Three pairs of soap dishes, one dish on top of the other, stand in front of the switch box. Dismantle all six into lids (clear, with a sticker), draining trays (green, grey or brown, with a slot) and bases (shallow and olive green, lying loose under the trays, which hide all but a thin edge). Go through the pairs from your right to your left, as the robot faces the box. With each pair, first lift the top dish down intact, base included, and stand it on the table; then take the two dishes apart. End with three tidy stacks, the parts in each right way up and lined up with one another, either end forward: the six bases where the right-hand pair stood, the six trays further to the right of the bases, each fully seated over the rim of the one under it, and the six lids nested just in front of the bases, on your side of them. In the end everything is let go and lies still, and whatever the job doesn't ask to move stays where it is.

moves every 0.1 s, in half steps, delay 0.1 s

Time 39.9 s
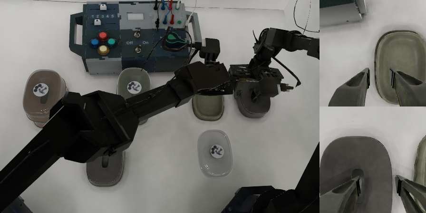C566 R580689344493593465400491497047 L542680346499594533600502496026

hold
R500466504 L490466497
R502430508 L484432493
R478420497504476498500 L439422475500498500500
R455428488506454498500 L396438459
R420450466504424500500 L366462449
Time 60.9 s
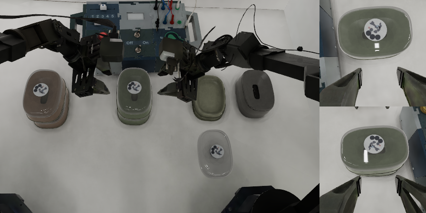C566 R513662339436577501502501600047 L480662339546589498497499400048

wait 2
R494520500500494500500 L506520500500496500500
R488540497500488500500 L512542501500490500500
R488566497500488500500 L512570499500488500500
R488584497498492500500 L514588497500492500500
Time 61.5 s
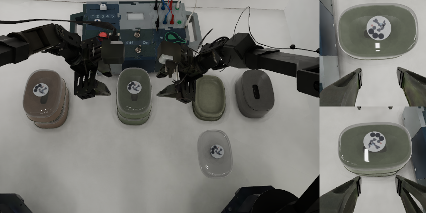C566 R512668339436577498497500600047 L481668339546589500503499400048

R490578497 L510580495
R492562498 L504566496
R492534496 L502536496
R494514494 L502516496
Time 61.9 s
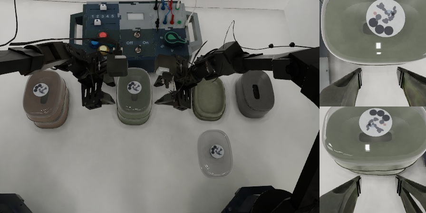C566 R512680340436577497496501600047 L482680339546589501505499400048

R492502496 L502504496
R494500494 L502502496
R494500494 L502500496
R494500494 L502500496
R486500493 L512502497
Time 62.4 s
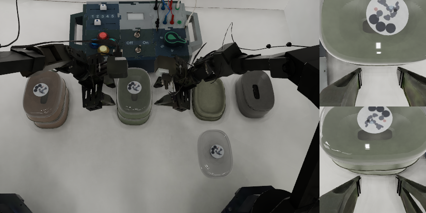C566 R511681340436577497496501600047 L482681339546589501505499400048

R480500495 L520500501
R476498495502496502500 L526498499500502498500
R476498495 L530492504
R484496497 L522492505502500496500
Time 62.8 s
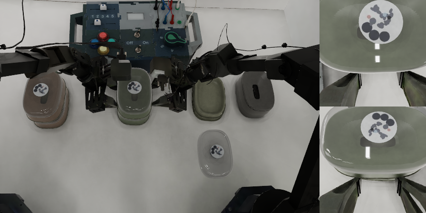C566 R509681339436577497495500600047 L484681338546589500504498400048

R484496495 L522490505
R484484493 L522480503
R484474495502496502500 L522470505504504496500
R481458485502494502500 L518452497504504496500
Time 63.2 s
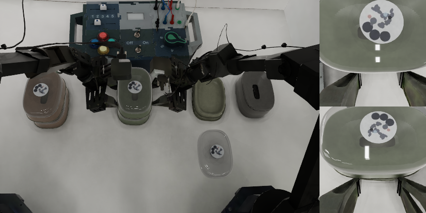C566 R509681339436577496495501600047 L485681338546589500504497400048

R479442477502494502500 L514434491504504496500
R463446434 L497442446
R446460391 L477460405502502496500
R431476358500496504500 L459482372
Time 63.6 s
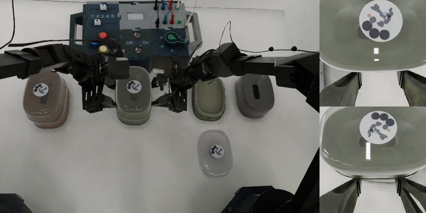C566 R505674329436577497495500600047 L481674327547588500504498400048

R426486342 L449494357500498498500
R426502336 L448512351
R428516338 L450526349
R447548373 L462556384
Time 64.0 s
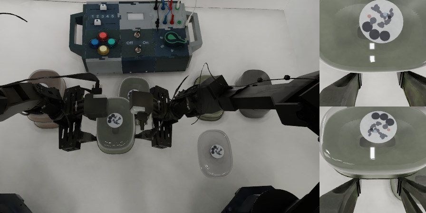C566 R495676306436577497494500600047 L471676305547588501504499400048

R463574406 L476580417496500498500
R475572447 L494574458
R479556473 L503560482496496498500
R489530485 L504532494
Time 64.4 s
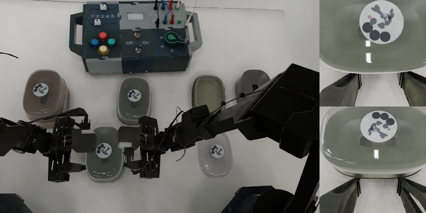C566 R492687297437577497495500600047 L467688296547588501503500400048

R495514488 L500516494496496500500
R509506486498496500500 L492506494
R523506485498498498500 L482506491496498502500
R525492487 L482490493
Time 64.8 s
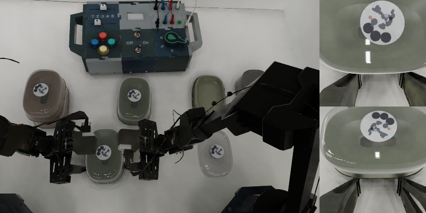C566 R492689296436577496494500600047 L467690296547588502504500400048

R524476493 L482476497498498500500
R518450497 L488454497
R516438501 L490440497
R512448499 L494448498
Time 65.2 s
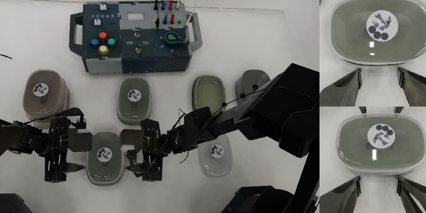C566 R493683295436577496494500600047 L465683296547588502506499400048

R508464500 L494464498
R508482498 L494482500
R508492498 L496494500
R508498498 L496498500
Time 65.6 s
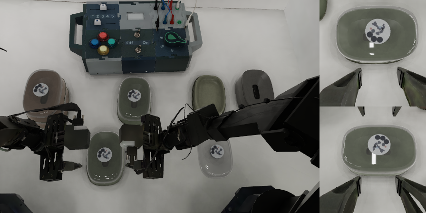C566 R493678295437577496493500600047 L465679295547588501504499400048

R508498498
R508500498
R508498498
R508500498
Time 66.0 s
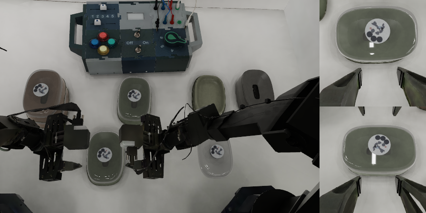C566 R494678295437577496493500600047 L464679295547588501504499400048

R506500500
hold
hold
hold
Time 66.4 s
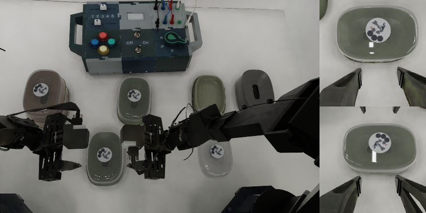C566 R495678295437577496494500600047 L464679295547588501505499400048

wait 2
R492518504 L506520502
R484536505 L512538503
R488534503 L512532503
R488518503 L510516503
R490508501 L508504502
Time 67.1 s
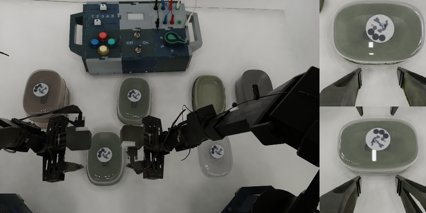C566 R494682296437578496496501600047 L465683295547588501507498400048

R490506499 L506502502
R492506498 L506502502502506500500
R492506498 L506502502502506500500
R486504497 L512500503
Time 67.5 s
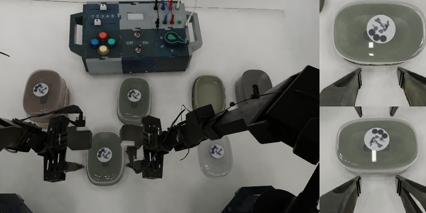C566 R493683296437578496495501600047 L465683296547588501506498400048

R478502499502498502500 L518500503
R476496499 L520498501502502498500
R476492499502498504500 L520496501500502496500
R482490499 L516496499
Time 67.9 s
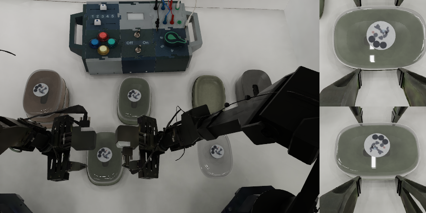C566 R491683297437577497495500600047 L467683296547588502505499400048

R480488497502498506500 L516494499
R480480497502498506500 L516488501502504496500
R482472497504496506500 L514482501502504496500
R488454495502496506500 L524460499502506494500
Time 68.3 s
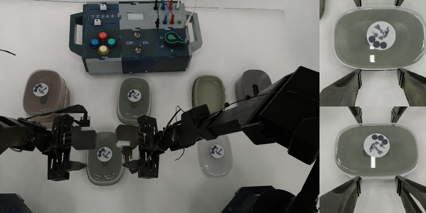C566 R491682297437577497495500600047 L467683296547588501505499400048

R492436496502496506500 L532442496502506494500
R542442496502496506500 L580444500502508494500
R586454500502496506500 L624454504502508494500
R624470502 L664464507504508494500
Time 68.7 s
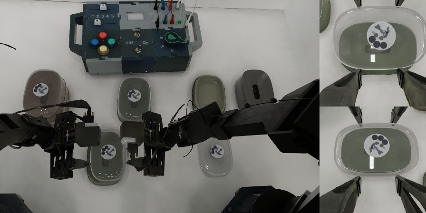C566 R499676297436577496494500600047 L476676297547588501506498400048

R642480501 L682468505504508494500
R650490498498498504500 L692472504504508494500
R652494496 L694474502506508492500
R652498496496498504500 L696474502506508492500
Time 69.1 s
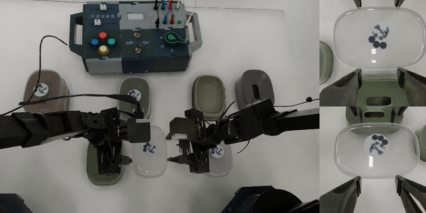C566 R527674299436577497494500600047 L503674299546589501506498400048

R650500496494498504500 L696472502506508492500
R647504494494498504500 L694472502506508492500
R643506493496498504500 L692474500507508490500
R611524492496498504500 L654492500509506490500
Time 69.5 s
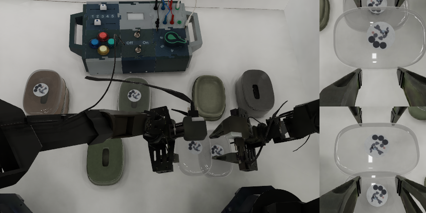C566 R555675301436576497495500600047 L532675300546589501505498400048

R579540492496498504500 L618506498509506490500
R534546492496498504500 L574516500506504492500
R508546492 L546518498504502492500
R498530494 L526506499504500492500
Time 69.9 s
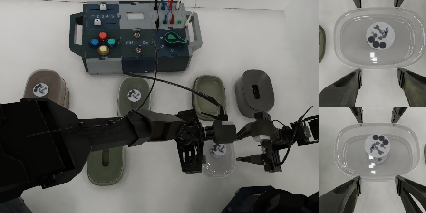C566 R566683301435576496494500600047 L543683301546589501504499400048

R496514494498502500500 L518492501504500494500
R504504492 L504482504504500494500
R514502493 L492478508
R516486493498500500500 L483464511
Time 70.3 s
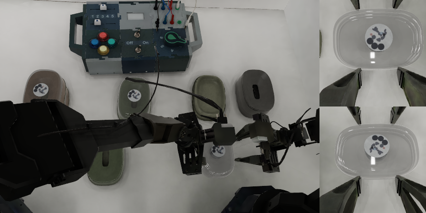C566 R567684301436576496494500600047 L542684300546589501503499400048

R518468497 L485444513502496496500
R512466499 L491446514502496498500
R506474496 L494462508500498500500
R502486496 L496474506
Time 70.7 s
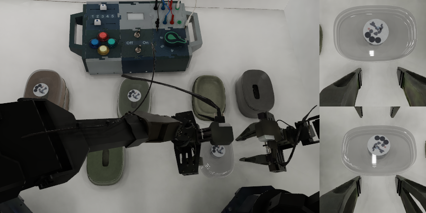C566 R569679301435576495494500600047 L540681300544590500503498400048

R502494496 L499474510
R502498496 L503474512
R500498496 L503474512504496496500
R500498496 L503474512502496496500
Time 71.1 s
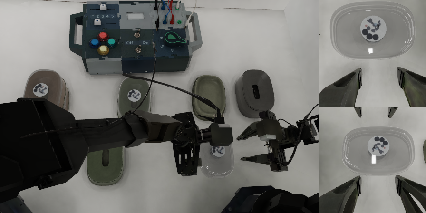C566 R569679301436576496493500600047 L539681299543590499503498400048

R502498496 L503472512502498494500
L503478510
L502488508
R498500496 L500494506
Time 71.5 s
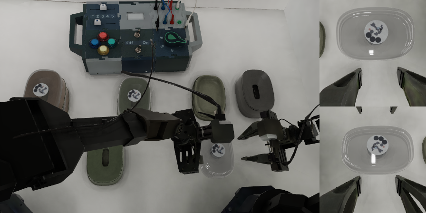C566 R570678301436577496495500600047 L540678301545589500504499400048

hold
hold
hold
hold
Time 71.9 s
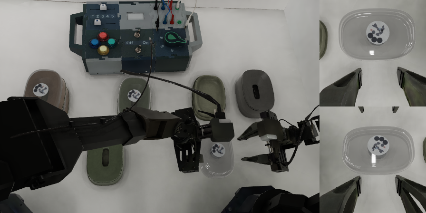C566 R569678301436576496495500600047 L540677301545589501504499400048

hold
R481482515 L481478511
R464462528500500498500 L463454524
R421456560502496496500 L419454554500498496500
R387460586502494494500 L384470572500500494500
R365476597504494492500 L361488585498496494500
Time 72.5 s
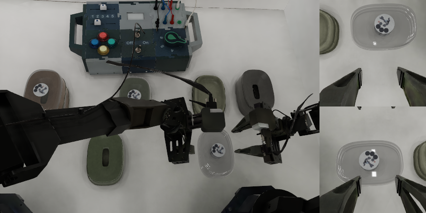C566 R558672308437578495496503600047 L529670309548588501501501400048

R359486599506496492500 L355498585496494494500
R356488605506498494500 L356502581496494494500
R356490609504498494500 L358508577494494494500
R358494607504498494500 L362514575494496492500
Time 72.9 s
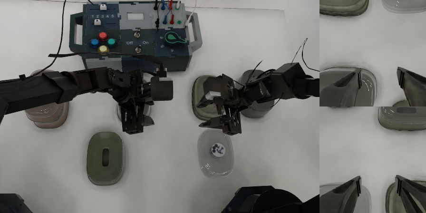C566 R535670325442581496496503600047 L503669325551586503503501400048

R358496603504496494500 L364520573494498492500
R388510574504496496500 L395528555492498494500
R415520552506496496500 L424534538492498496500
R454516532506496498500 L469524516
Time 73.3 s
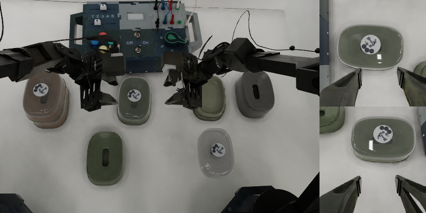C566 R516673338444583495496503600047 L482671337555583503505501400048

R475504521 L492516504
R485496513 L504514498
R487494511 L506512498
R487494511 L504512498
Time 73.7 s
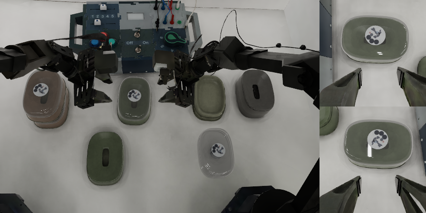C566 R514674339445583495495502600047 L481672338555583503504501400048

R487494511 L504510498
R490496507 L504508496
R492498504 L504504500
R494498502
